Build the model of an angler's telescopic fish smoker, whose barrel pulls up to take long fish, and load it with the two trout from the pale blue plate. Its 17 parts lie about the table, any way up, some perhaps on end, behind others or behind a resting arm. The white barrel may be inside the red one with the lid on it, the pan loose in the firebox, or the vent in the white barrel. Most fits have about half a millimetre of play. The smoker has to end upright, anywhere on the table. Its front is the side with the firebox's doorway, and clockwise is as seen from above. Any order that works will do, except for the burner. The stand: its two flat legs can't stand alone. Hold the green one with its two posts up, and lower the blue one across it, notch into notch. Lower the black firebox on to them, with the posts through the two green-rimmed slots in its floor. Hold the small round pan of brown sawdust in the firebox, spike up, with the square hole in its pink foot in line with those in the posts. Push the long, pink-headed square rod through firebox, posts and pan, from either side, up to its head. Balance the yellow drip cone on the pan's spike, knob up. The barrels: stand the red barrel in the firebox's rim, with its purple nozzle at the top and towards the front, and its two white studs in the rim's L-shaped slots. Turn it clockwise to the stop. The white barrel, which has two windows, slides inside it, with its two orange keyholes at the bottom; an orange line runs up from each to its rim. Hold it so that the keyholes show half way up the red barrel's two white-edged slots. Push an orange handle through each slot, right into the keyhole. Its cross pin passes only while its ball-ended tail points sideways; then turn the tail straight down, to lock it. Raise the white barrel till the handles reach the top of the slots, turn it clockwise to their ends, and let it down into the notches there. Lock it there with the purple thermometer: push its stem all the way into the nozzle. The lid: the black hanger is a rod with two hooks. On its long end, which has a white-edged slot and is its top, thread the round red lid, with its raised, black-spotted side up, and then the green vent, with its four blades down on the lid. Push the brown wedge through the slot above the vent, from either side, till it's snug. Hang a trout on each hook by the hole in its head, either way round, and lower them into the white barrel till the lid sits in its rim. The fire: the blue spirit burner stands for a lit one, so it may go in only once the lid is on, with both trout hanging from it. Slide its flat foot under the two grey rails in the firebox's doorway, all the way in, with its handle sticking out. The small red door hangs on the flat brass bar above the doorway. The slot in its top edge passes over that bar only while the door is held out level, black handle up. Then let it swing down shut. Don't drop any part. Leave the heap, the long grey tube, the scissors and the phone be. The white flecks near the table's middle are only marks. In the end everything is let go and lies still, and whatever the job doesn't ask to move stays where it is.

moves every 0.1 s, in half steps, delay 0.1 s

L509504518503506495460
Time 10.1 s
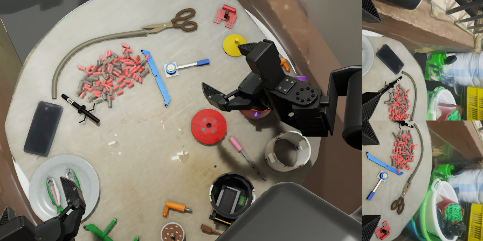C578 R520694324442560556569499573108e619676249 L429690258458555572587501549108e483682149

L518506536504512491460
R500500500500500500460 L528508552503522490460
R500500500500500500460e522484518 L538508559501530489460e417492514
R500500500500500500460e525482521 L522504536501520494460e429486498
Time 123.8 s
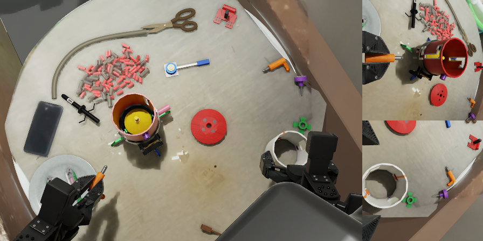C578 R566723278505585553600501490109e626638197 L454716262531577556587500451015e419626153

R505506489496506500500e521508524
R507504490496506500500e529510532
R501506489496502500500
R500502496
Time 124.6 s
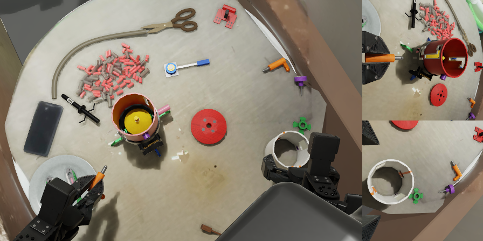C578 R567724276507587550599500486109e630639201 L454716262531577556587500451015e419626153

hold
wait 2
R502518510
R502534519
R503540526e514540543
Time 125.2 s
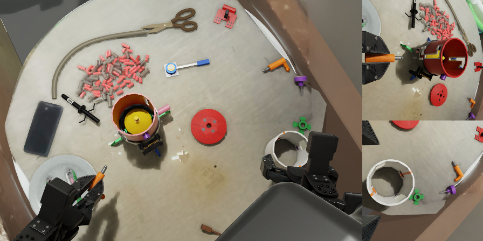C578 R568729278507587549599500486109e630643204 L454716262531577556587500451015e419626153

R503538526e522538554
R502530523
R500524518
R499520515e514520538
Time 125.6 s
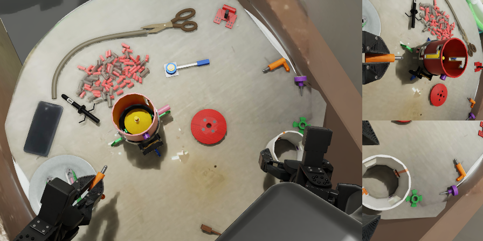C578 R568735281507587549599500486109e632648211 L454716262531577556587500451015e419626153

R500518513e518516545
R497514510
R499512506
R498508504
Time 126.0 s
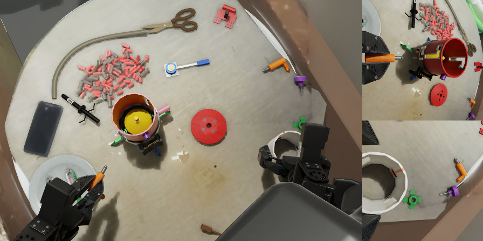C578 R568737283507587549599500486109e634650215 L454716262531577556587500451015e419626153

R500508504e507506521
R499510506e510508525
R499510506
R498506504
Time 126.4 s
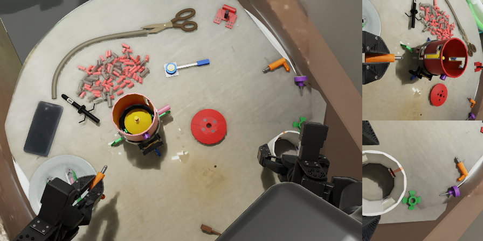C578 R569739284507587549599500486109e635652218 L454716262531577556587500451015e419626153

R499502502500502500460
R499500502502502501460
R498500499501500503460
R499502497499500502460
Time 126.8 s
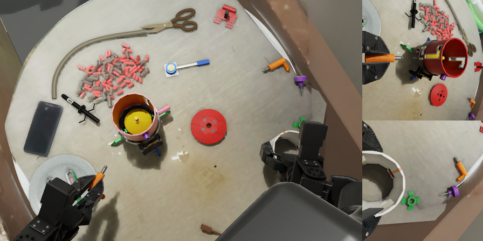C578 R568739285507586550599500486092e634652218 L454716262531577556587500451015e419626153

R499502497498500499460
R499502497498500499460
hold
hold
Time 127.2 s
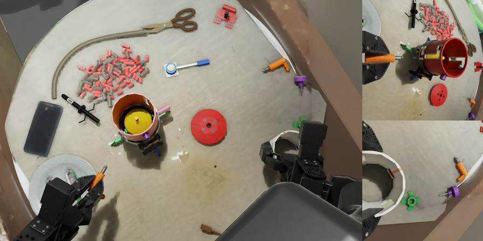C578 R569739285507586550599500486092e635652218 L454716262531577556587500451015e419626153

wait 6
R497486496
R497472496
R471462504500490500490
R447460507500480500490
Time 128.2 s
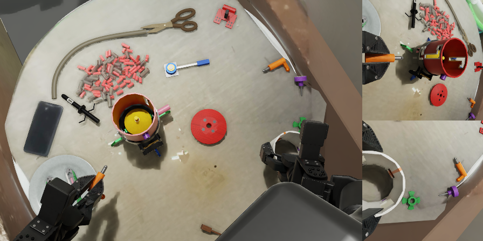C578 R567736284507587548599499488093e635652219 L454716262531577556587500451015e419626153

R453470510503484504490
R449478508502482505490
R436482502501476503490
R427476508502474505490e478540518
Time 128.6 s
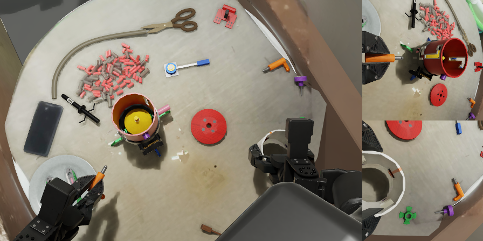C578 R554731284497588548600501506093e634657225 L454716262531577556587500451015e419626153

R426474505501474507490e477536515
R428470504501476507490
R434470503503476508490
R434468503504474509490
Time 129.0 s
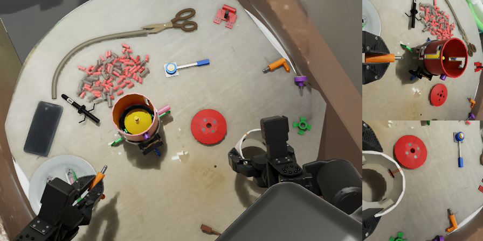C578 R540726283484587546597505524093e630664230 L454716262531577556587500451015e419626153

R432468497502472510490e480530526
R440470499503476508490e478528518
R441466502504478511490
R435462496503474513490
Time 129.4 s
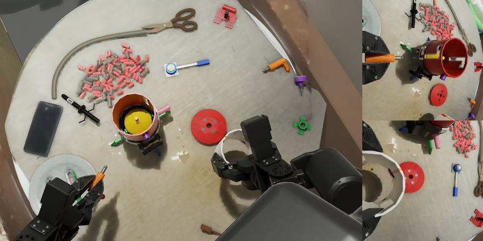C578 R528721281470586541590511542093e627669236 L454716262531577556587500451015e419626153

R447466498504478511490
R447466498504476511490
R439462492504470511490
R451466500506478510490e479520530
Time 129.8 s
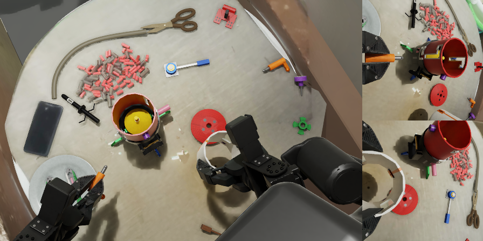C578 R517715279457583535580516558093e623673244 L454716262531577556587500451015e419626153

R449462499507476513490e479516532
R437456491504470515490
R433450496505466516490
R434450498507466517490
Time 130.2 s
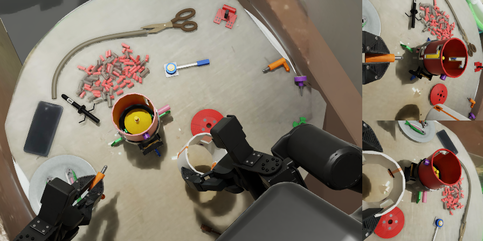C578 R505707275442577525562523575093e618677254 L454716262531577556587500451015e419626153

R437452500509466518490
R439454501508466515490
R443456503508466515490
R440454504510464516490
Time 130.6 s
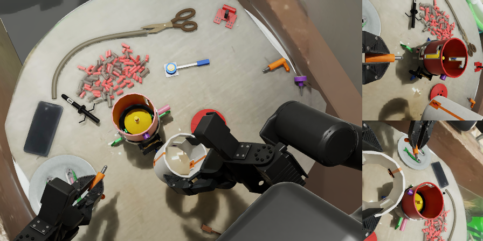C578 R494699273430570512541526588093e612678266 L454716262531577556587500451015e419626153

R445458506509464513490
R446458509509466513490
R450462515509466513490
R452464516510466512490e470468581
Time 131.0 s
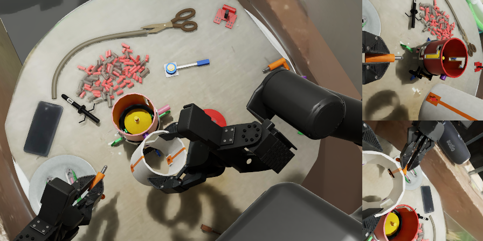C578 R483692272422563494513525596093e604676281 L454716262531577556587500451015e419626153

R454468524511466510490e472458587
R455472527512464508490
R461480534513464506490
R462482539512466504490
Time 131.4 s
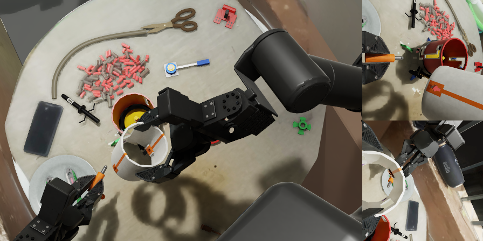C578 R474687276424559474482519596093e597667298 L454716262531577556587500451015e419626153

R470492547514466498490
R471496553515466496490e467428575
R479506561517470488490
R487514563520476483490
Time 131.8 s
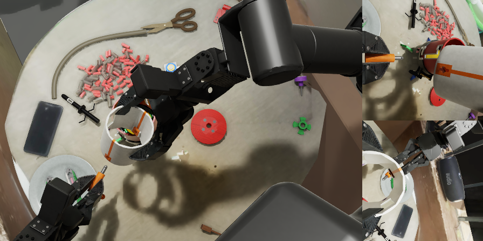C578 R470687284434565462462514591093e591657309 L454716262531577556587500451015e419626153

R489506544514486489490
R496508536514492489490
R501512534516492486490
R498508530518492487490
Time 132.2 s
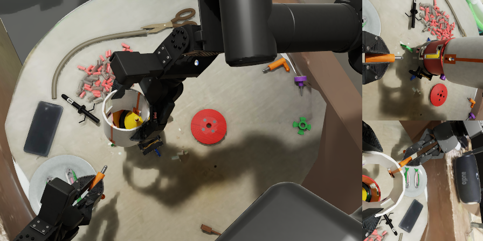C578 R470691293446576465455508589093e584648316 L454716262531577556587500451015e419626153

R497502519513494493490
R500504513511498492490
R502510514514500489490
R499506511516500490490
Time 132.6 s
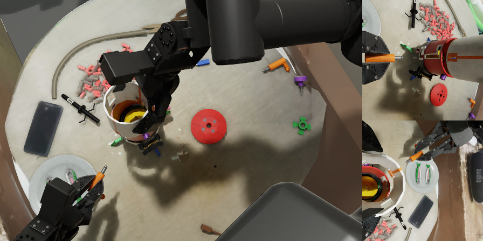C578 R471693296452583471454504589093e579644318 L454716262531577556587500451015e419626153

R500504509513500493490
R497504505509500496490e487478509
R496508503505500498490e494478508
R499508506505500498490
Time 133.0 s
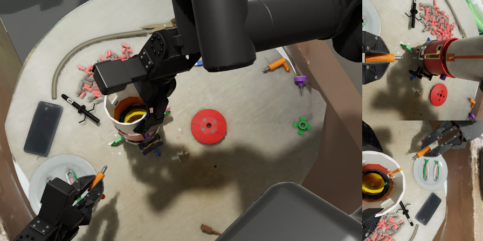C578 R471694296455586476454501589093e576642319 L454716262531577556587500451015e419626153

R501506507
hold
R496498503
R496498503
